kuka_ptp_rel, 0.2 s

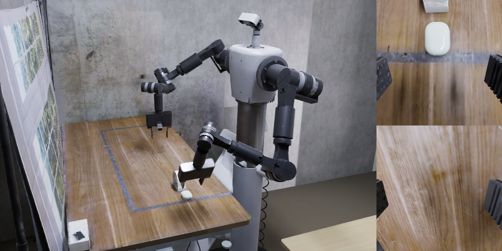R joints -35 73 32 -86 54 106 -25, 481 -196 114, 0 -1 -100, 98 -18 0, 80. L joints -109 -65 109 -105 -59 99 56, 496 377 107, -1 -50 -87, -100 0 1, 79. Camera 988 1677 882, -32 -88 -34, -94 34 0

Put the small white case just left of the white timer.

R: GRIP(80.0)
L: PTP_REL {A1 -0.05, A2 0.09, A3 -0.20, A4 -0.03, A5 -0.15, A6 0.19, A7 0.09}
L: GRIP(79.8)
